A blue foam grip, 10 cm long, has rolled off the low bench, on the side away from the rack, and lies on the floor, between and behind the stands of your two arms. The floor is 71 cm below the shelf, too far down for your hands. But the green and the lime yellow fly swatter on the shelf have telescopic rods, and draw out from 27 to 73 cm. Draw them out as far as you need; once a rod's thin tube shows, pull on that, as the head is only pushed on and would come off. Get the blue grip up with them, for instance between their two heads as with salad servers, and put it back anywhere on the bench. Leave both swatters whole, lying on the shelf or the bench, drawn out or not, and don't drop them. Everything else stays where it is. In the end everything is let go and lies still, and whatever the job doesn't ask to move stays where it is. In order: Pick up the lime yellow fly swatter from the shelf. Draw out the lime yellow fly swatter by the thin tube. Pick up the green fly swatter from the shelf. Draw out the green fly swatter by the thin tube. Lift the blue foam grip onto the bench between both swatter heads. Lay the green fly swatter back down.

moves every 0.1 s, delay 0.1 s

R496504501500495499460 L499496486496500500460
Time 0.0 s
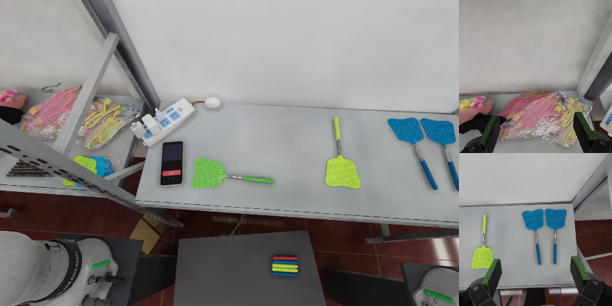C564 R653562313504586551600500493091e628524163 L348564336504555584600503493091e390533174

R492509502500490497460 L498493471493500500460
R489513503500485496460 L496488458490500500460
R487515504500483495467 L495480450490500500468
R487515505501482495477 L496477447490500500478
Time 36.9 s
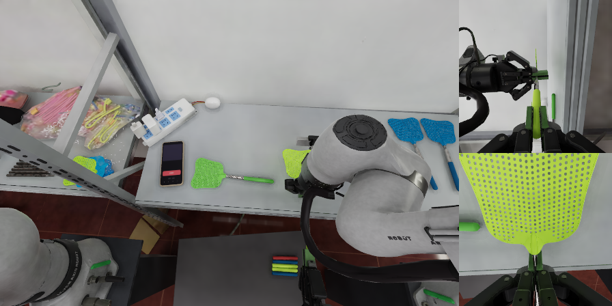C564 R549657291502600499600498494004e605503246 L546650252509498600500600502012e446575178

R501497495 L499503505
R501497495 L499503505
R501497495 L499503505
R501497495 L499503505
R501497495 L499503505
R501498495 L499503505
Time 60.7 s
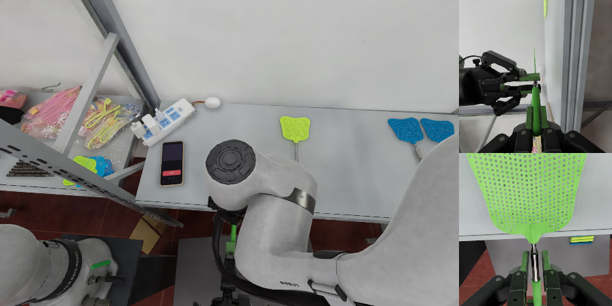C564 R500654280501600500600499493021e584516246 L496652257507499600499600501012e424554170

R501509532
R500505534
R499503534
R501502536
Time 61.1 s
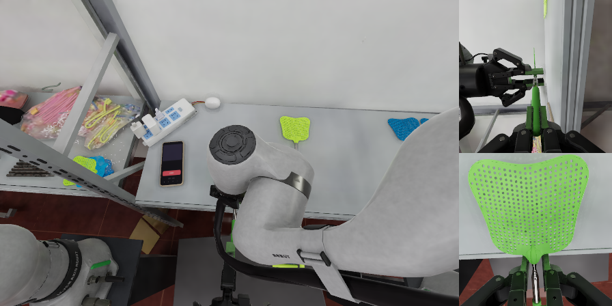C564 R500656289501600500600499493021e583518249 L496652257507499600499600501012e424554170

R503502538
R503502538
R503502537
R502502527
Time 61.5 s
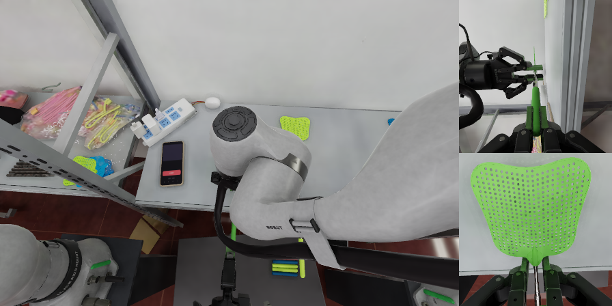C564 R501656298500600500600500493021e582519252 L496652257507499600499600501012e424555169

R502501518
R500501499
R500501485
R499500475
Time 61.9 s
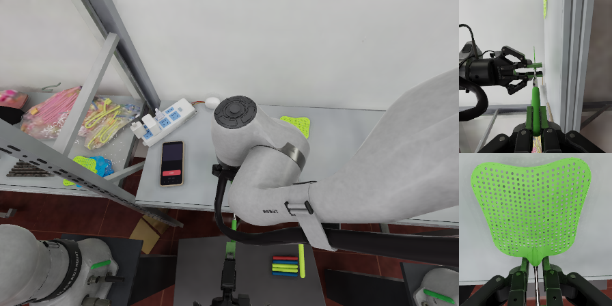C564 R501656301501600500600499493021e582521254 L496652257507499600500600501012e424555169

R499500467
R500499472500502500480 L500499503
R502498480500502501480 L499499504
R503496489500503501483 L499500504
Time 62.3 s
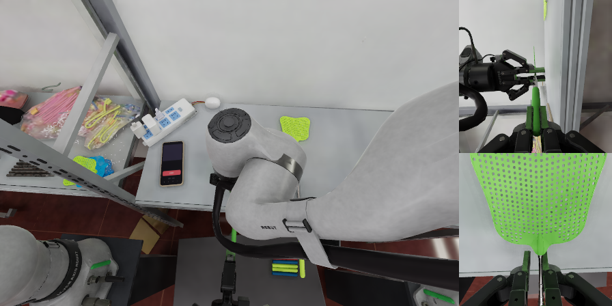C564 R500658295502600499600498495008e581521252 L497652256508499600500600501012e423555169

R503494494500503502492 L499500504
R503494494500503502500 L499500504
R503494494500503502500 L499500504
R503494494500503502500 L499500504
R503494494500503502496 L499500504
R503494494 L499500504
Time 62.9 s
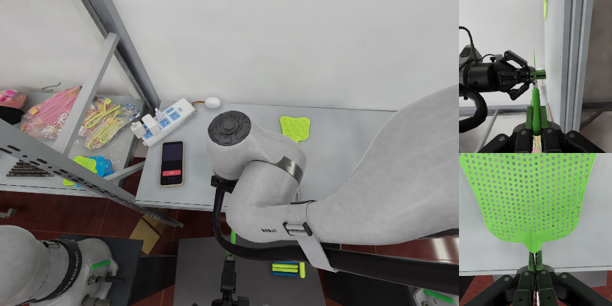C564 R500658295502600499600498494004e581520252 L497652256508499600500600501012e423555169

R502494494 L499500504
R502495494 L499500504
R501497507 L498501498
R501498520 L497502493
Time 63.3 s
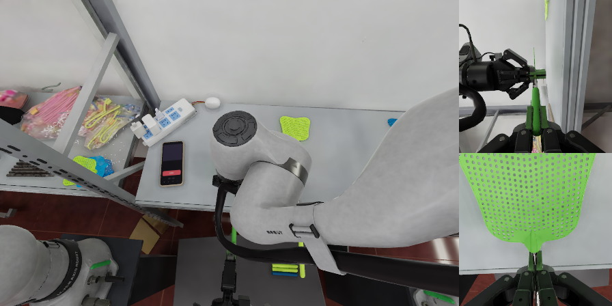C564 R501657294500600500600500492004e582519252 L497651257508499600500600501012e424555169

R502498535 L497503486
R502498548 L497503479
R501499553 L497503475
R501501557 L497505468
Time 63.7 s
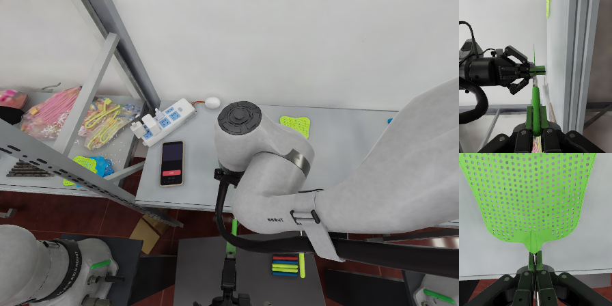C564 R502655302499600500600501490004e583520254 L497650257507498600500600502012e424555169

R500504560500497498496 L496506462
R498506556500497498496 L495507461
R498507559500497498496 L495506459e485500495
R498507561500497498496 L495506459e485501494
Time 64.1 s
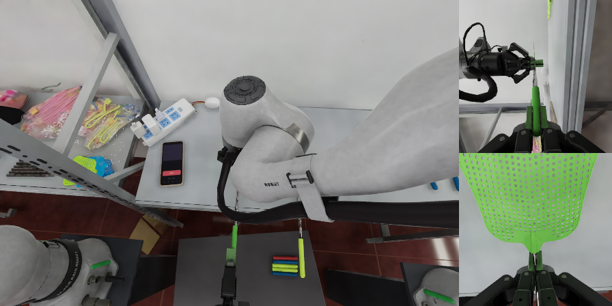C564 R503655314499600500600501490004e584522259 L496650252507497600500600503012e422555169

R498507559500497498496 L496506461
R498507561500497498496 L496506463
R498507560500497498496 L497506466
R498508557500497498496 L497506468
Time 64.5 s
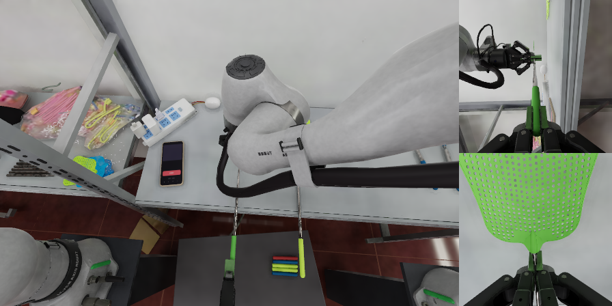C564 R504654326499600499600501490004e583526264 L496650246507498600500600502012e420555168

R497508546500497498496 L498506472
R497509541500497498496 L498506473
R497508537501498498496 L498506474
R497508535 L498505474
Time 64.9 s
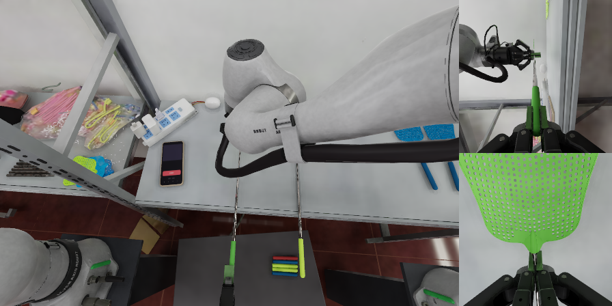C564 R504655335499600499600501491004e583530268 L495650243507498600500600502012e420555168

R498507533 L499505475
R498507529 L499505477
R499508524 L500505478
R499508520 L500505479
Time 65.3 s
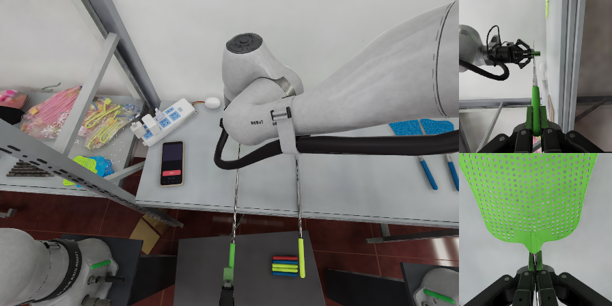C564 R504655339500600499600500490004e582532269 L495650242507498600500600502012e420555168

R499507518 L500504480
R499507514501498499540 L500504480
R498507511501498499540 L500504480
R498507509501498499539 L500504480
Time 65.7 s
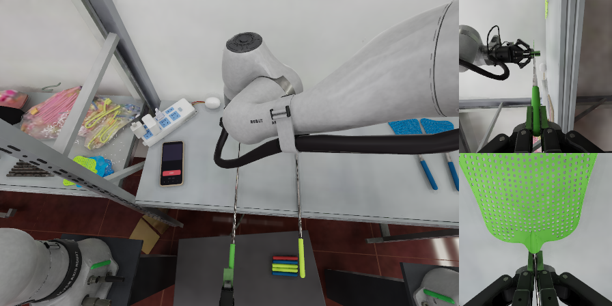C564 R504654340499600499600501490016e582532270 L495651241507499600500600501012e419555168

R498508504500497499530 L498503484
R498509501500497498521 L497501489
R498509499500497498511 L498499494
R499509499500497498500 L498499498
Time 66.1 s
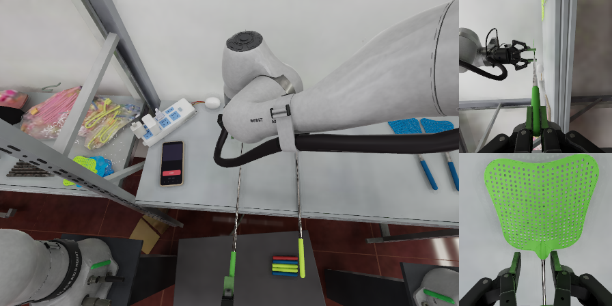C564 R504654339499600499600501490046e582532270 L495652237508500600499600500012e418555167

R499509500
R501509501
R501509502
R502509502
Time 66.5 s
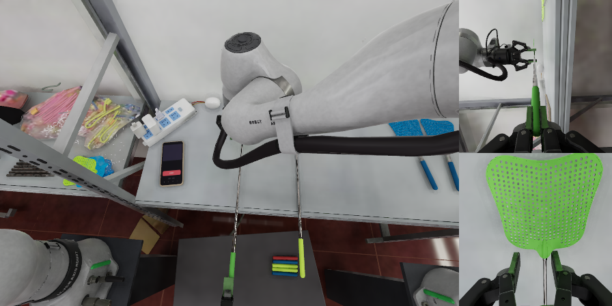C564 R503654339499600499600501491046e582532269 L495652237508500600499600500012e418555167

R502509502
R502509502
R502509502
R502509502
R501508503
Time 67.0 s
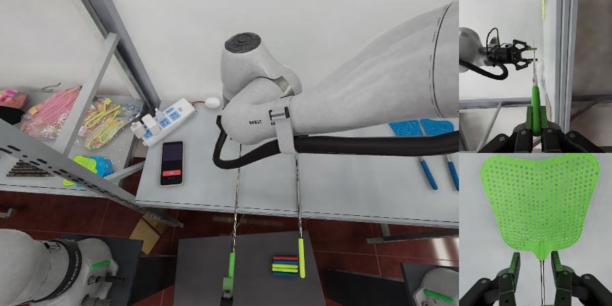C564 R504655339500600499600500491046e582532269 L495651237507500600499600501012e418555167

R501506503
R500504504
R499501505
R499500505
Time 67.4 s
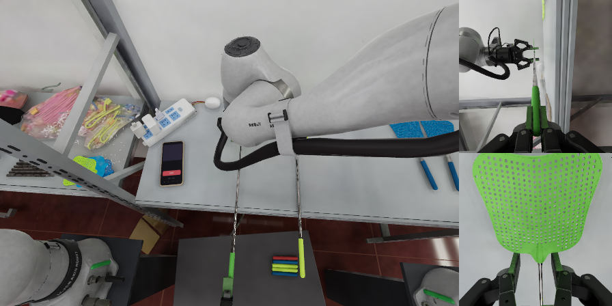C564 R504656338500600499600500491046e581533270 L495651237507500600499600501012e418555167

R499500505
R499500505
R499500505
R499500505
R499500505
R499500504
R499501503
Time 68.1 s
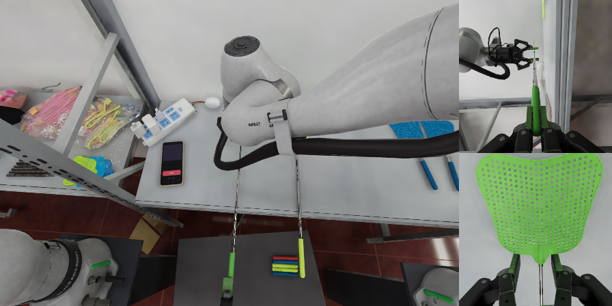C564 R504656339500600499600500492046e581533270 L495651237507500600499600501012e418555167

hold
hold
hold
hold
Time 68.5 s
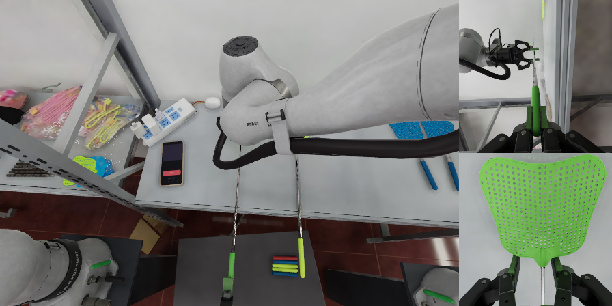C564 R504657340501600499600499493046e581534270 L495651237507500600499600501012e418555167

hold
hold
R502485496501500500509
R502471493501500500509
